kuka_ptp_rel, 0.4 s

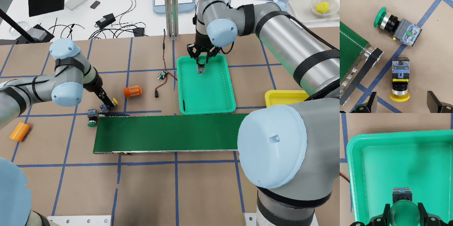R joints 99 -49 63 -105 -89 9, 735 -126 132, -1 0 -100, 1 -100 0, 40. L joints -83 -111 -105 -53 89 -121, 585 310 86, 0 0 -100, 79 61 0, 71. Camera 184 -18 792, 41 5 -91, -1 -100 -6

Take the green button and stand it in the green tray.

R: GRIP(0.2)
L: PTP_REL {A1 -0.03, A2 0.06, A3 -0.01, A4 -0.05, A5 -0.01, A6 -0.01}
L: GRIP(70.9)
